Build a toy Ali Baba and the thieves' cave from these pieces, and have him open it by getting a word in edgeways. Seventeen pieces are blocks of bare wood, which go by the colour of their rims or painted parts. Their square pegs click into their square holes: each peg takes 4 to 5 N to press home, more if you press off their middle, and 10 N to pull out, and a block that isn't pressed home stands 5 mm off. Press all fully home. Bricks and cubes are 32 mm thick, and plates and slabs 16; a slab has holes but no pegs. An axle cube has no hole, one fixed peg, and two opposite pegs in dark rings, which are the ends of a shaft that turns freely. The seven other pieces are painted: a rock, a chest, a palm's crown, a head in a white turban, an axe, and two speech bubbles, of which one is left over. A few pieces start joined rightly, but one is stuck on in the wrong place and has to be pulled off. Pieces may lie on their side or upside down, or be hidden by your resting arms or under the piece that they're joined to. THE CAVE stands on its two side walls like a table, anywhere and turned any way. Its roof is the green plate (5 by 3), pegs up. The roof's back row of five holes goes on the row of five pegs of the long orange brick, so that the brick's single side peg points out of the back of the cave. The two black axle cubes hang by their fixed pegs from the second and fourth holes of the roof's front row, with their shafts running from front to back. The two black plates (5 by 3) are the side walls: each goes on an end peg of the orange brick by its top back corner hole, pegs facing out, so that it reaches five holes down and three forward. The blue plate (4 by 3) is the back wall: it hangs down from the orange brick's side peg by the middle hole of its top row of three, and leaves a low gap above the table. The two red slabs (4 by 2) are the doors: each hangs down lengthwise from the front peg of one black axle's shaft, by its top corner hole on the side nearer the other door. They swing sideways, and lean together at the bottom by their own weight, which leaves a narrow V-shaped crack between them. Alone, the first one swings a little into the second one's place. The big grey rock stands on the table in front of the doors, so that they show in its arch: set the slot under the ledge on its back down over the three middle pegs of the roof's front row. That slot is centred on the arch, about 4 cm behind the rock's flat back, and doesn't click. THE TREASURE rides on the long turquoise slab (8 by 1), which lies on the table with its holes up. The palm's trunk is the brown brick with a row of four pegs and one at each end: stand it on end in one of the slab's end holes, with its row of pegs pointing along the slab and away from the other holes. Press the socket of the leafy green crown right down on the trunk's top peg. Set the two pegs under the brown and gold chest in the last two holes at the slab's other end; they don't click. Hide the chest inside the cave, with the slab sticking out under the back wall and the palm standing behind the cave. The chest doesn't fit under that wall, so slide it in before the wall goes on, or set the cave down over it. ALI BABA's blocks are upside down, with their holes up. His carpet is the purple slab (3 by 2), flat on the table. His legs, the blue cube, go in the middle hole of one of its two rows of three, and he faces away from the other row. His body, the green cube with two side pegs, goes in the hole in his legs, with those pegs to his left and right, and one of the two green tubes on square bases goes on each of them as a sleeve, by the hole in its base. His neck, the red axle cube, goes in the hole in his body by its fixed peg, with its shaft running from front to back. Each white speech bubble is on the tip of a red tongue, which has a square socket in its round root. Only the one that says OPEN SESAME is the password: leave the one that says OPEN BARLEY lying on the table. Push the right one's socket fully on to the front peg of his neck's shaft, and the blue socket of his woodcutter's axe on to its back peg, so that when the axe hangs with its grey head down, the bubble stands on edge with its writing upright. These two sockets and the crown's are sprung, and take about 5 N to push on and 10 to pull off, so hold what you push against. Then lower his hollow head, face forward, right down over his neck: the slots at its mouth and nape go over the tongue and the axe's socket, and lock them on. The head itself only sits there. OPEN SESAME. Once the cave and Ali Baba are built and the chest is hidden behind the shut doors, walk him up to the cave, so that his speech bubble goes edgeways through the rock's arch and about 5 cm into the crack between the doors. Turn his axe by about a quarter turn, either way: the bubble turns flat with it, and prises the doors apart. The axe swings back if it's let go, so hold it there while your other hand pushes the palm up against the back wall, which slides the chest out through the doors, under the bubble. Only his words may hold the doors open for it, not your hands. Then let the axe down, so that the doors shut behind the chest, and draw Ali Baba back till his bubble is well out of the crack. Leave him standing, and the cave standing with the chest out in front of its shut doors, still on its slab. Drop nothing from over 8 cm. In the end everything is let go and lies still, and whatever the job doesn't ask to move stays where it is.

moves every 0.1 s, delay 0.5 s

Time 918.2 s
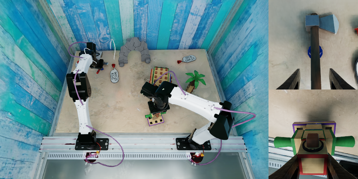C560 R526700327497600503597502524031 L428722427504592538599502486038

L502506506
L502506505
L502507505
L502505504
L502503503
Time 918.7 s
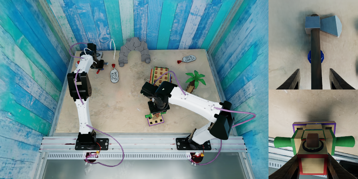C560 R526700327497600503597502524031 L428725429504592538599502486038

L502502503
L502501502
L502501502
L502501502
L502501502
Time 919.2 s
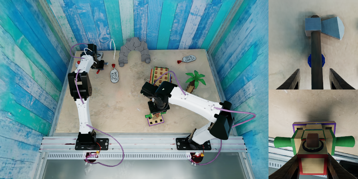C560 R526700327497600503597502524031 L428727430504592539599502486038

L502501502
L502501502
L502501502
L502501501
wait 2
L501500500500500499461
L501500500500500499461
L501500500500500499484
L501500500500500500487
